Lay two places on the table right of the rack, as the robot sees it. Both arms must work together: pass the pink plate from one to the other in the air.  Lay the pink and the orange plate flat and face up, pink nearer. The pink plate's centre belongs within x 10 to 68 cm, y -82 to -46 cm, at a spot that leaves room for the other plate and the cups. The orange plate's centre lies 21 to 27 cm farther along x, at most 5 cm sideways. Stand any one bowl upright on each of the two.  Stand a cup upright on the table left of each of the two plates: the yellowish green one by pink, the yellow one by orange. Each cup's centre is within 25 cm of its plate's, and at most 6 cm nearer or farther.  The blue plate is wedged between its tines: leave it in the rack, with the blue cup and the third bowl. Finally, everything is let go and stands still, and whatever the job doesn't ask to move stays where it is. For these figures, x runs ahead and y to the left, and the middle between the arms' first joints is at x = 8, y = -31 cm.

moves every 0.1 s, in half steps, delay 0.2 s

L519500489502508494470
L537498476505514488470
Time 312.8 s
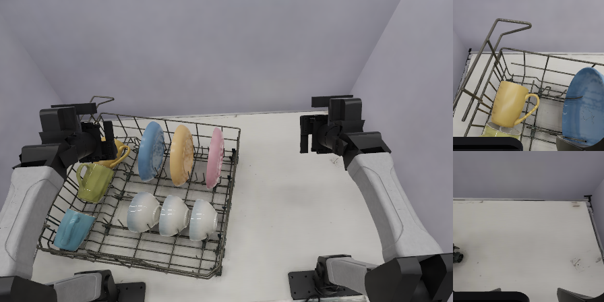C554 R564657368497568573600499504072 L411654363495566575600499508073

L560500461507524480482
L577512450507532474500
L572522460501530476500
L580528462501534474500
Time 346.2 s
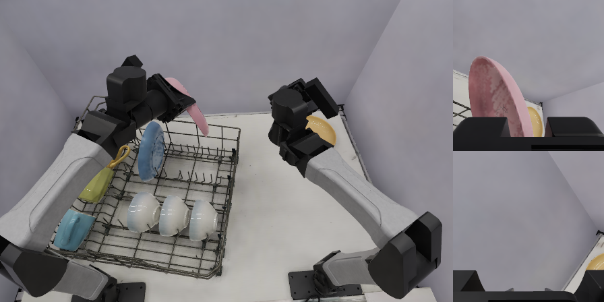C554 R540623388539505592569565467039 L478620379539536585565424503008

R455508441496502462500 L481484509490464499492
R455512441494502462500 L480482505492468498492
R461514446496502466500 L478480505494470498492
R459522448494500466500 L480480505498476498492
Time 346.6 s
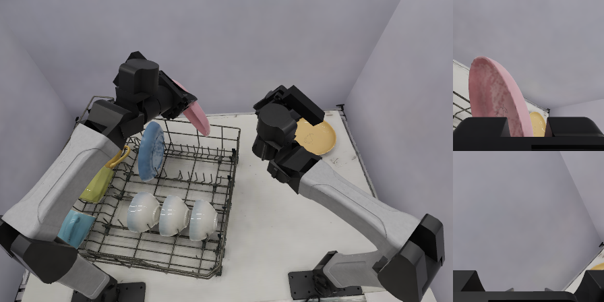C554 R530621379536498593580553470039 L478621380529543585565426515008

R455528447494498464500 L482480505502480496492
R458526454494498468500 L482482503502484496492
R450532457494496466500 L484480505504484496492
R444540461492496464500 L486480505504486496492
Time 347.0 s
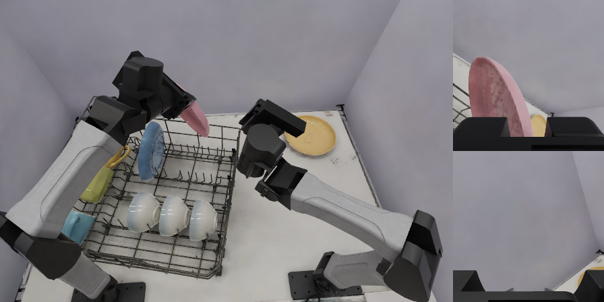C554 R521622369531494595588540473039 L477621380525545585565426520008

R446548469492496464500 L488478503506488496492
R437556473490494459500 L492480502506492496492
R435558474492494460500 L494484502504496498492
R441552479494494464500 L496484500
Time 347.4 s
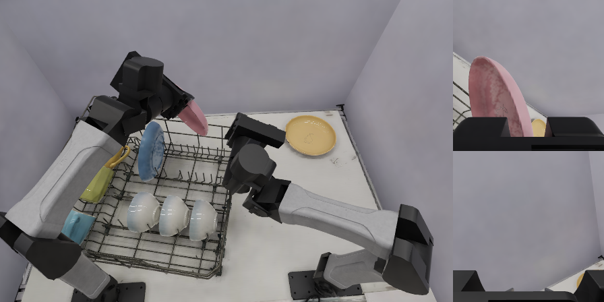C554 R512624363525492596594526478039 L476620380521545587563426523008

R433554482496494462500 L498486498
R435552488498494462500 L500494498
R434550490498494464500
R438542495502496470500
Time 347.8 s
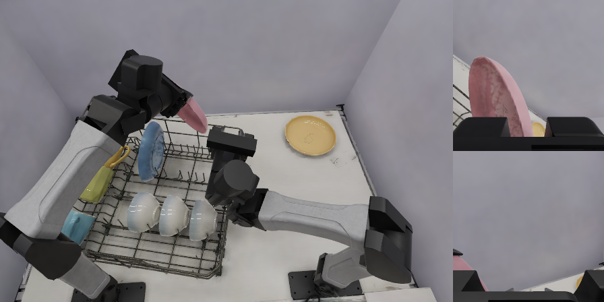C554 R501629360519490598598510482039 L476618381520544588562425523008

R448526499503496478500
R456518504505496484500
R464516504505496486500
R466514504505496488500
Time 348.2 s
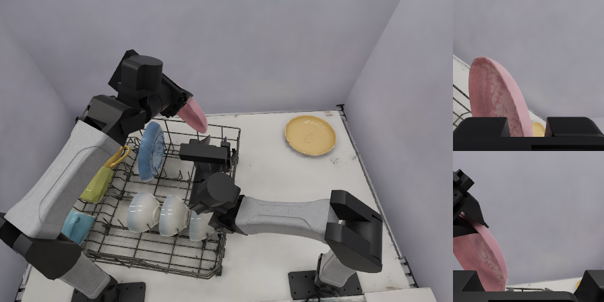C554 R493635359515489598599496484039 L476618381520544588562425523008

R466518504505496488500
R468520504505496488500
R470520504505496488500
R470520504505494488500
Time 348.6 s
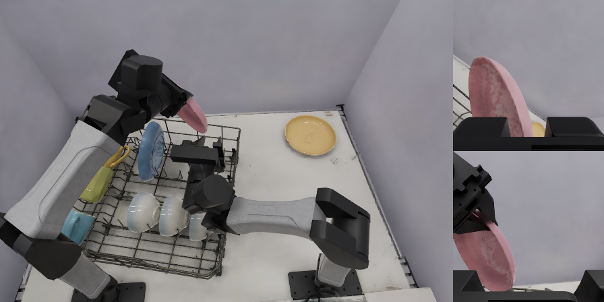C554 R490636360514487598599493485039 L475618381520544588562425523008

R470520504505494488500
R474518503503494490500
R478518501502496492500
R480516501502496492500
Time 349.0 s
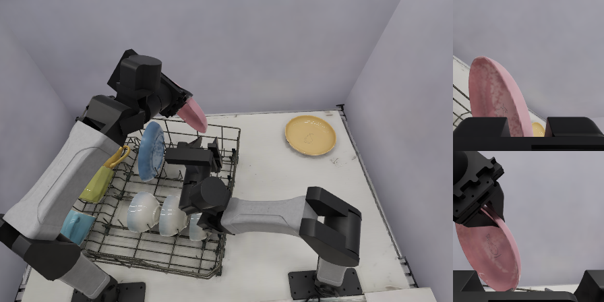C554 R488636361513485598598490485039 L475618380520543588562425523008

R482516501502496494500
R482518501500496494500
R484518501500496494500
R486516501500498494500
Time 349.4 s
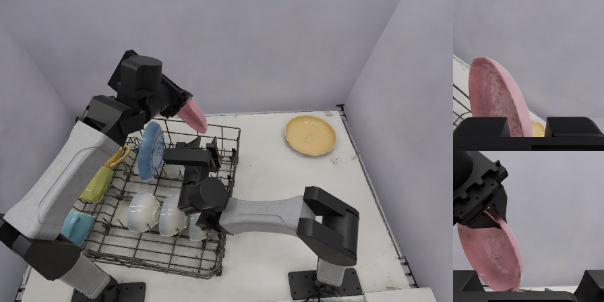C554 R487636360513485598598490486039 L475618380520544588562425523008

R490510499
R496504500
hold
R502494500
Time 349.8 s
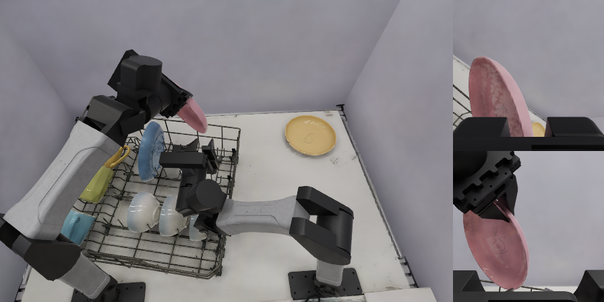C554 R485639361511484598598486487039 L475618380520543588562425523008

R502496500
hold
hold
hold
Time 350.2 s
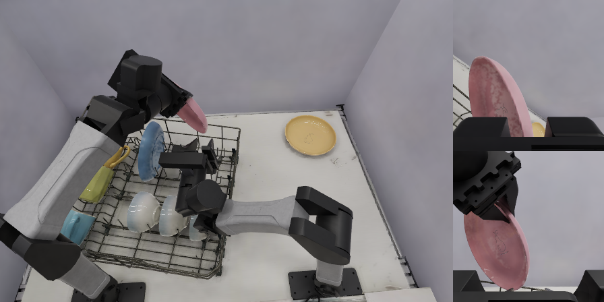C554 R485639361511484598598487487039 L475618380520543588562425523008

R501500510498500502500
R501500520
R500498538494498504500
R503498550494498504500
R506498544494500504500
R508494536
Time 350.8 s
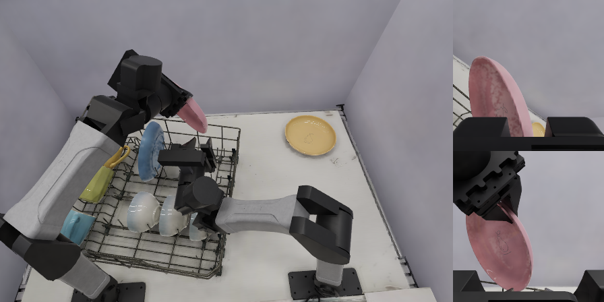C554 R484639364510486598598488488039 L475618380520543588562425523008

R504490528
R506488528
R509488523
R511490521
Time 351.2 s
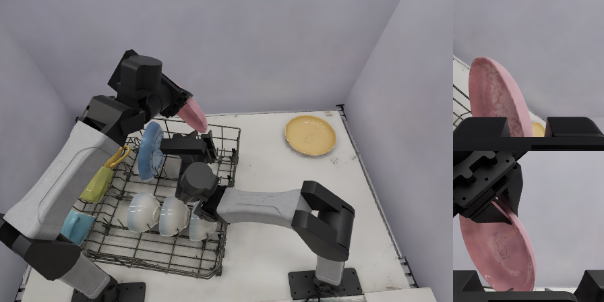C554 R484639369510487599599488488039 L475618380520543588562425523008

R507490516
R507490518
R509490523
R511492523
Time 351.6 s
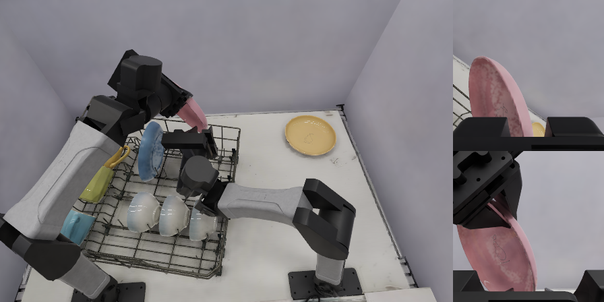C554 R484639372510487599599489488039 L475618380520543588562425523008

R509496519
R507500512
R506500506
R506500504
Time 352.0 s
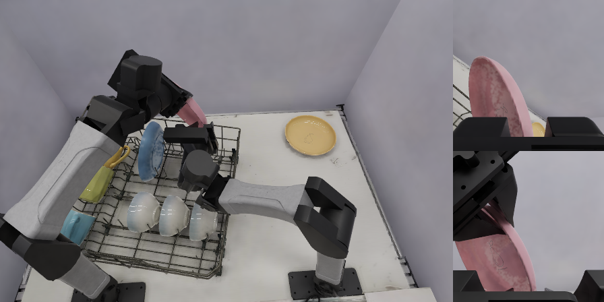C554 R485638374510487599599489488039 L475618380520543588562425523008

R506500504
R506500504
R506498504
R506496502
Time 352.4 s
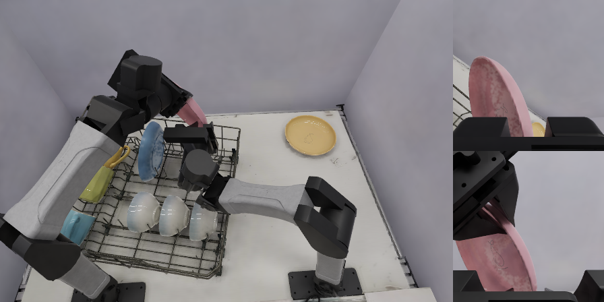C554 R485638375510488599599489489039 L475618380520543588562425523008

R504494502
R502494500
R502492498
R502494498
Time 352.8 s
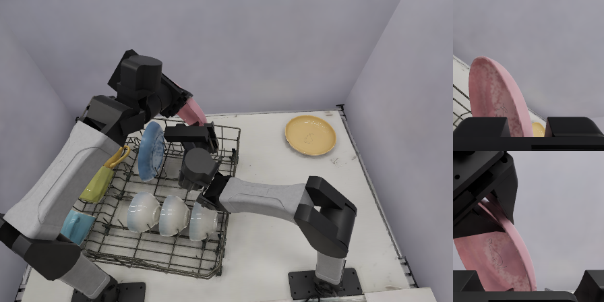C554 R485639375510488599599488488039 L475618380520543588562425523008

R502494498
R502494498
R502496498
hold
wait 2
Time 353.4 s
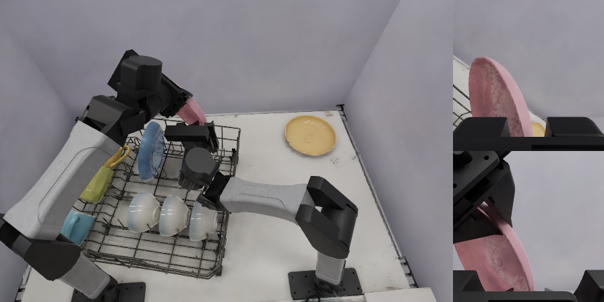C554 R486638375511488599599489488039 L475618380520543588562425523008

hold
R500502500500500498461
R500502500500500498461
R500502500500500500475
R498502500500498500494
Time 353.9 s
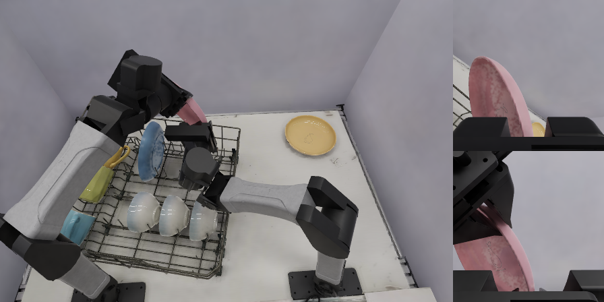C554 R486638375511488599599489488006 L475618381520543588563425523008

R498502500500498500495
R498502500500498500495
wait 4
L500500500500500498540
L500500500500500498540
L500500500500500500540
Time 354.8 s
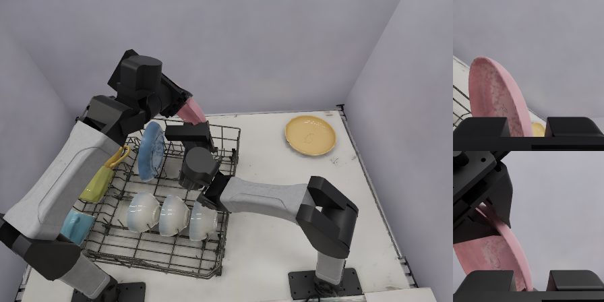C554 R486637375511488599599489488006 L475618381520543588563425522013

L498502498498500500540
L496504498498498502521
R504498498 L496504498498498502511
R504498498 L496504498
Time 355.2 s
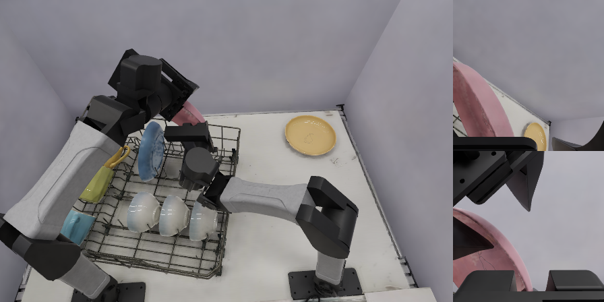C554 R485638375509488599599488490006 L476618381521542588562424522076

R504498498 L496504498
R504498498 L498504496
R504498498 L498504498
R504498500 L498504498
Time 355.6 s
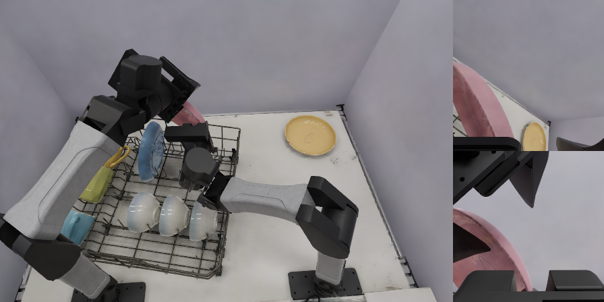C554 R485638375509488599599488490006 L476618381521542588562424522074

hold
hold
L497494490
L495490482
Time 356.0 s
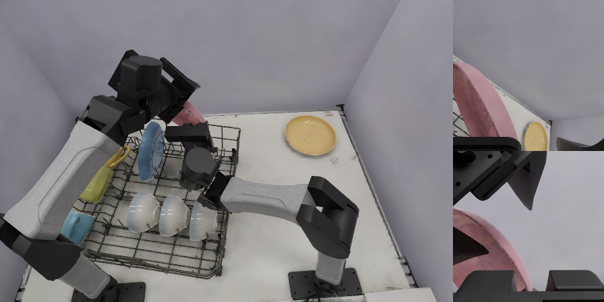C554 R486638375509488599599488489006 L476618380520544588562425523074

L492482468
L486474457
L481478451500502502500
L479488449498504508500
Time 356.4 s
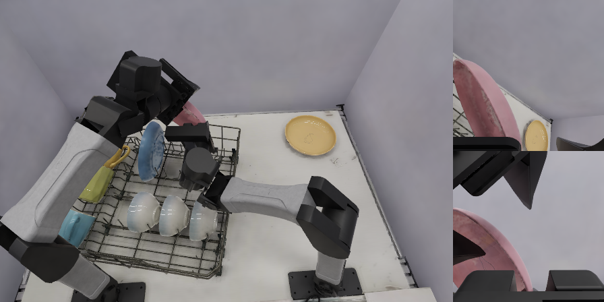C554 R486638375510488599599488489006 L475616377521543588562425522074

R515502517500502508495 L473506448491508516500
R532506532499502516495 L471522444487514523500
R553510549499504524495 L471530446484518527500
R565516558497502526495 L473526448485520525500
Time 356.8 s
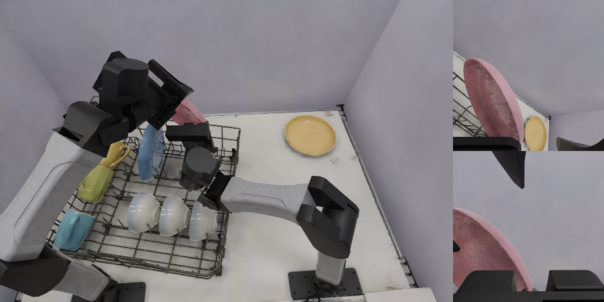C554 R488638377512488599599493488006 L471614369521545587565428522074

R553518551495498524495 L476516455489520521500
R548526545493494524495 L476518457491520520500
R546530543493492526495 L472522458491520520500
R548536541491492526495 L472526460491520520500
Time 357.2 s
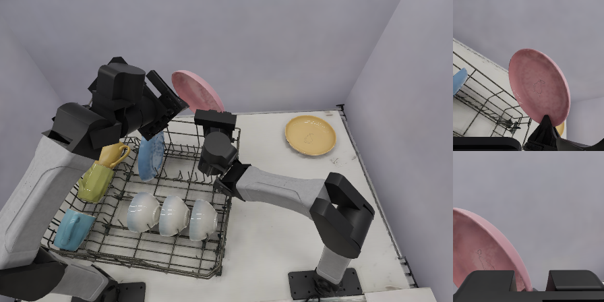C554 R501638386519490598598508482006 L468618362522554581575437521074

R556538539488494527495 L472538462489520519500
R558538535488494527495 L474550465487520521500
R558540531486492529495 L476556465485520521500
R561542525486494529495 L476556465487520521500
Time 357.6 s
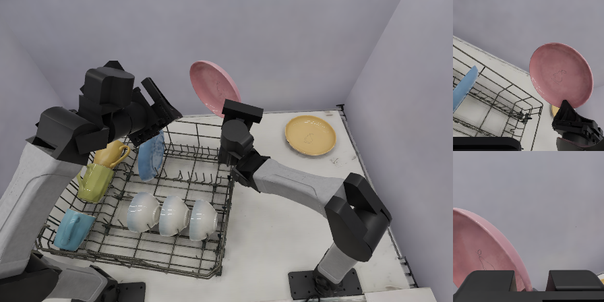C554 R513641392522495597595523480006 L464620356524559577581444518074

R563544519484494531495 L476554465487520519500
R561546515482494531495 L474552465487520519500
R564548507482494531495 L474552465489520519500
R564552503480496531495 L474556465489520519500
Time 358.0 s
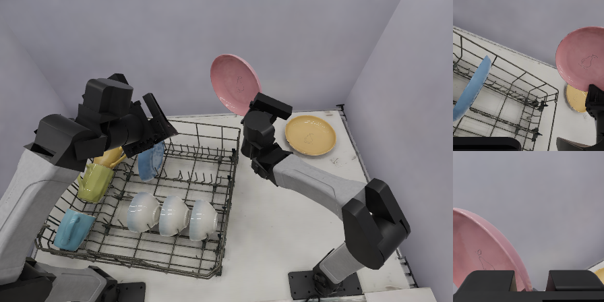C554 R527644396524502597590538477006 L460628351524566571587453514074

R562556497478496529495 L474558465489520519500
R560558493478496529495 L474558465489520517500
R561560487476496531495 L474558467489522517500
R561560483476496531495 L474558467489522517500
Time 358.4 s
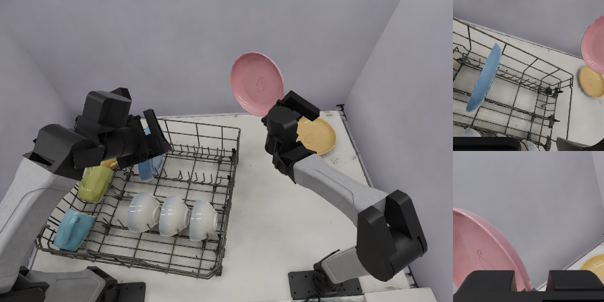C554 R541647397526511596582550472006 L456636345523572566592462510074

R559562475474498531495 L474558467489522517500
R558562469474498531495 L474558467489522517500
R554566467472498529495 L472558466489520517500
R552568461470498528495 L472558466489520515500
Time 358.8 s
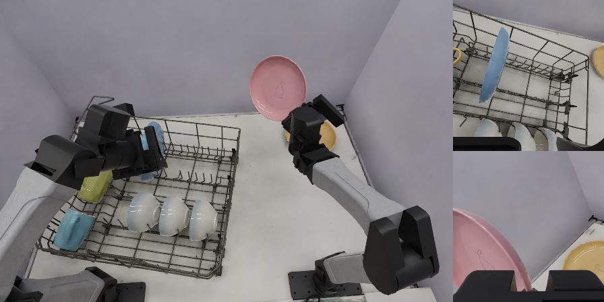C554 R554653394527522594572560465006 L451644339521578559596471503074

R548572457470498528495 L472558464487520515500
R547574450470498530495 L472558464487522515500
R543574444468498530495 L472554466487522515500
R539574440468498530495 L472554466489522515500
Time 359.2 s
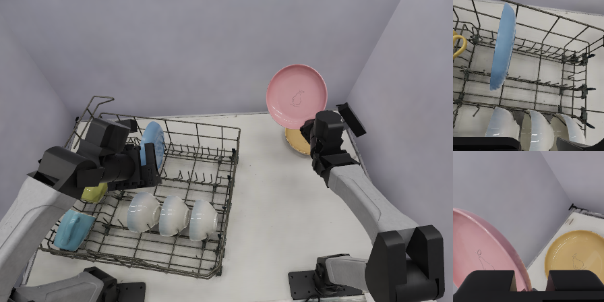C554 R566659389527534590561566457006 L447653334519583553598479497074

R535572438468498530495 L472552464489522515500
R530574434468498530495 L474548467489520515500
R526576429468498530495 L475542473489518513500
R522576427468496530495 L477538477491516512500
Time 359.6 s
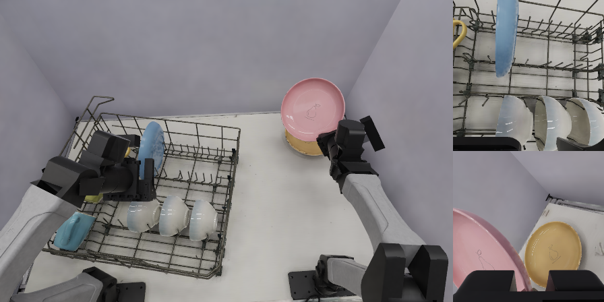C554 R577666380525547585550569447006 L442660328517587547599487490074

R516574423468496532495 L479530481491514510500
R510572420468496532495 L485524483494512508500
R505572416468494532495 L489520487494512506500
R499570414470494534495 L493518490496508504500
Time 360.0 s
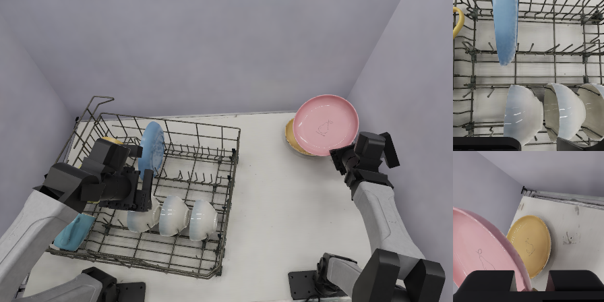C554 R585674370522559578538568438006 L439664325514589542598492484074

R495570410470492534495 L494514494496506502500
R489568409470492534495 L496510496
R479564409472490537495 L498508498
R471560410476488539495 L500508498
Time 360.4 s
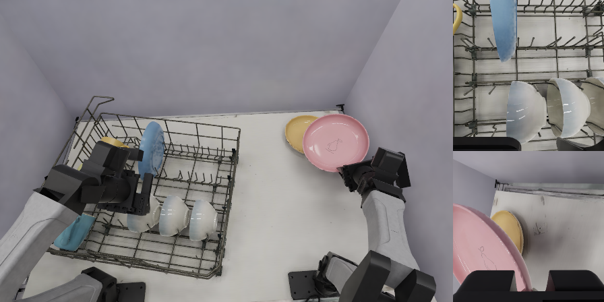C554 R589682357517569570525566429006 L438665324514590541598493482074

R467554414480488539495 L500508498
R463540436484486531495 L500508500
R461530446488484527495 L500506500
R460522454491486526495
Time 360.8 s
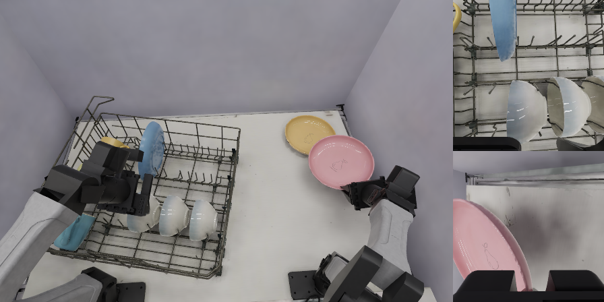C554 R590689345508577563513562423006 L438666323514590540598493481074

R462522456493488526495
R466522458493490526495 L502498504
R464520464493488524495 L502498504
R467514474495488520495 L502498504
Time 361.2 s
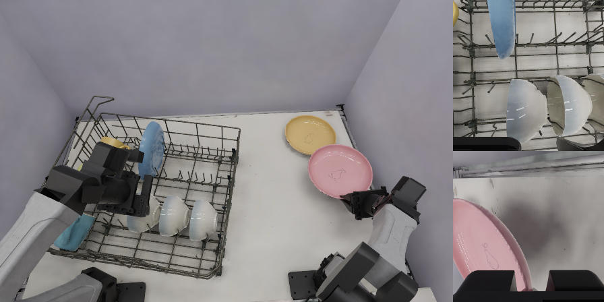C554 R589691340501579562509561421006 L438666323515591540598493481074

R467512476495488518495 L502498504
R467514476495490520495 L502498504
R467514474495492520495 L502498504
R467516472495492522495 L502498504
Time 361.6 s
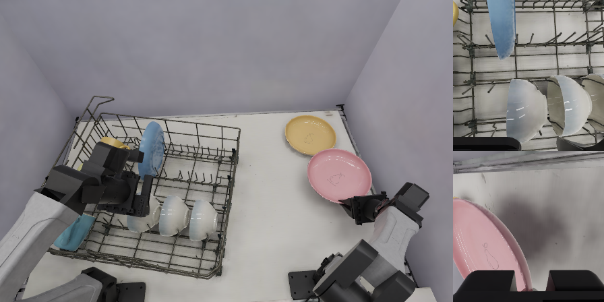C554 R588692338498579561508561421006 L438666323515591540598493481074

R467512476497492520495
R471508482497492518495
R471506488497490516495
R472504492499490514495
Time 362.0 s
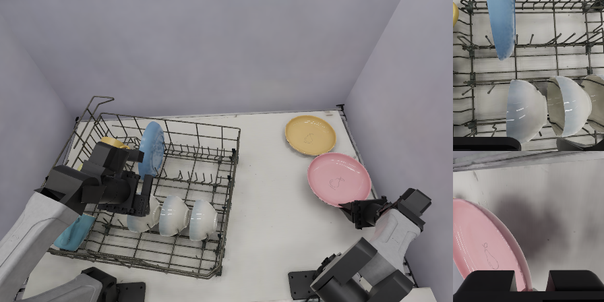C554 R587693335495580560505560420006 L438666323515590540598492481074

R474504493499492512495
R476504493497492512495
R478506493497494512495
R484506495497496510495
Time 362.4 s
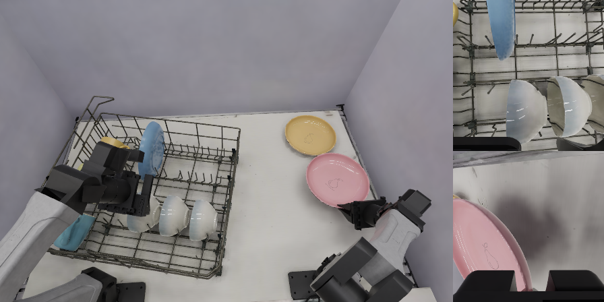C554 R586693335493579561505561421006 L438666323515591540598493481074

R490504497498498506495
R496500500
hold
hold
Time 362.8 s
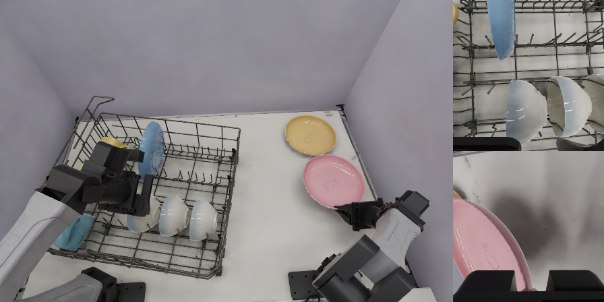C554 R584694334488580559504560420006 L438666323515591540598493481074

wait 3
R504510500 L501520510
R504522500 L505540520
R504540500 L507554522
R504546502 L505558518
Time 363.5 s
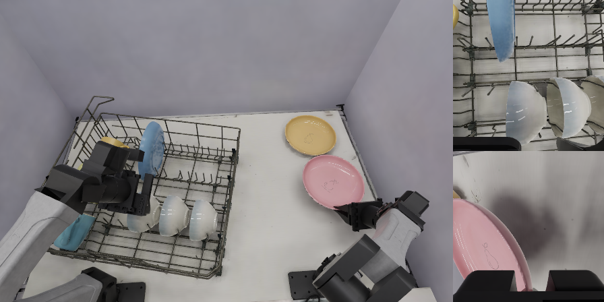C554 R583695334487580559503559420006 L439667325515590541598492481074

R508536506504500494495 L503542514
R513524511506500492495 L501534514
R517518513509500490495 L501534512
R515512511507500490495 L498532504
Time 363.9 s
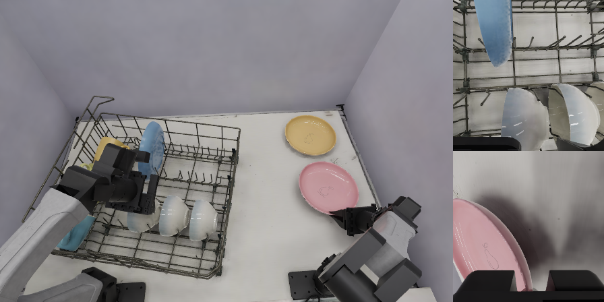C554 R582702332485581557502558419006 L440673328515590541598492481074

R512514509506500492495 L498532502
R510514509504500494495 L498528502
R510514507504500494495 L498528500
R508508506504500494495 L496530500
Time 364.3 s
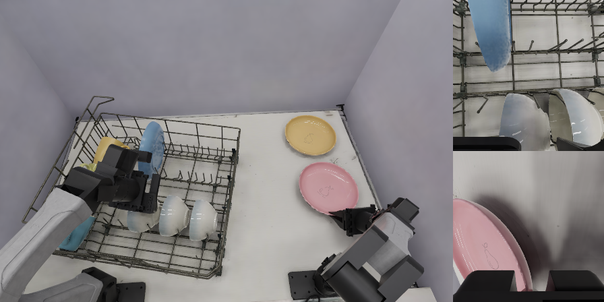C554 R583704333487580558503559419006 L441675329515590542598492481074

R508502506504500494495 L496530498
R508500506504500494495 L496530498496500504500
R508500506 L496530498496500504500
R508500504 L496526496
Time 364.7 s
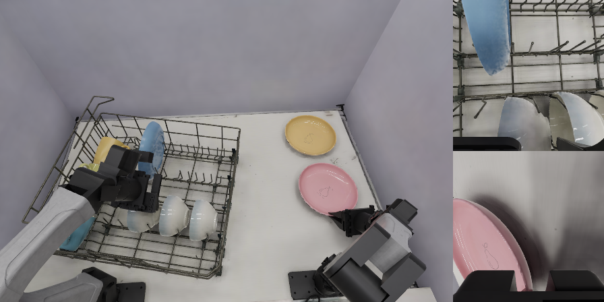C554 R583705333487580558503559419006 L441677330515590542598492481074

R506500504 L494522494
R504500502 L494518492
L494518492494502504500
L495518490494502504500
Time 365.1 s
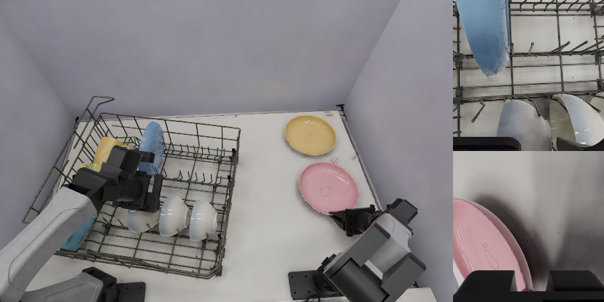C554 R584705334488580559504560420006 L441678331516589542598492481074

L495518490494502504500
L495514490
L496510494
L498504496
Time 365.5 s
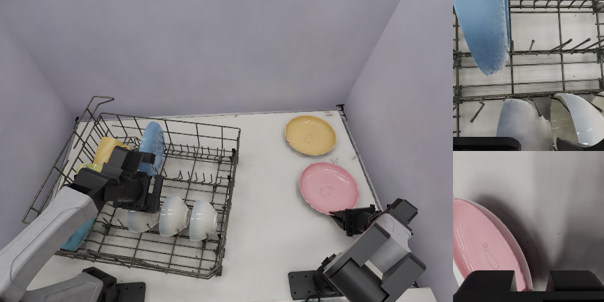C554 R584705334489580560504560420006 L441680330515590540598492481074

hold
hold
hold
R500496500500500500520 L500500498500500500460
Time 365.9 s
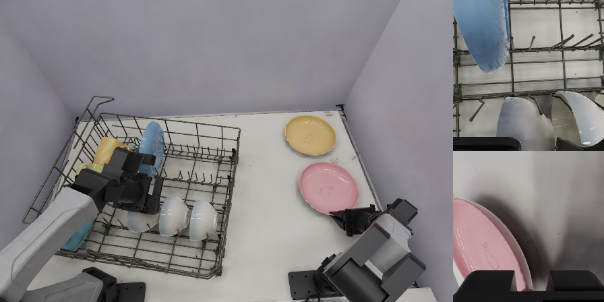C554 R584705334489579560504560420006 L441680330515591540598493480074

R500494500500500500520 L502500498500500500460
R500494500500500502519 L500500498500500500460
L500500500500498500460
L500500500500498500460
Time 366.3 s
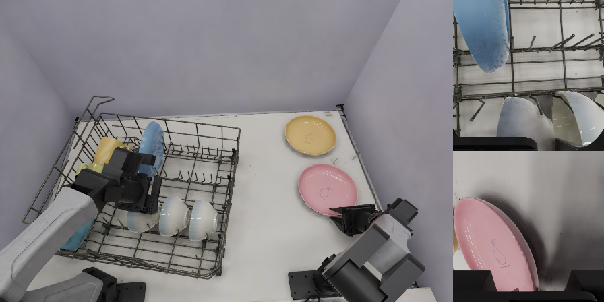C554 R584704334489579561505561421027 L441680330515591540598493480062

hold
R502500496
R502500496
hold
hold
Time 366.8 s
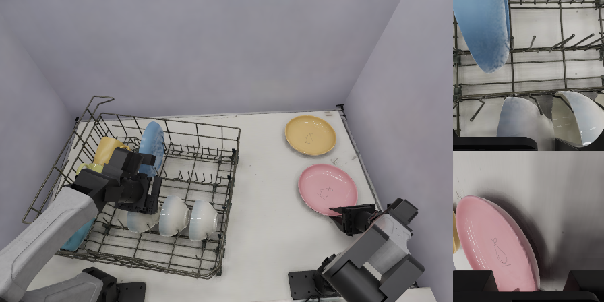C554 R583704334488578561504562421025 L441680330515591540598493480062

hold
hold
hold
hold
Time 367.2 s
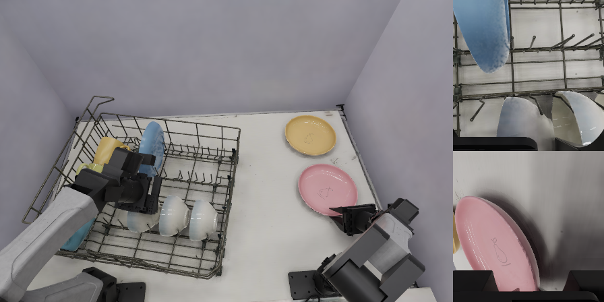C554 R583704334488579560504561421025 L441680330514591540598493480062

R502496496 L502498498
R502490492 L504492498
R505482486 L504488498499500490490
R505474482 L504482500497500480490
R501470478 L502480498496500472490
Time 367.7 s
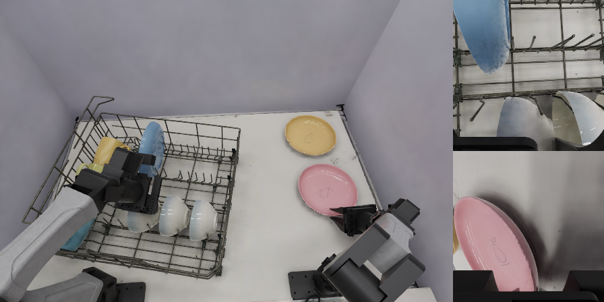C554 R584703333488579559503560420025 L441680330514591540598493481062

R497468478 L502476498496502466490
R491466479 L502476496496506462490
R489464481502494502500 L502476496498508458490
R489458485502494502500 L502480494499510454490
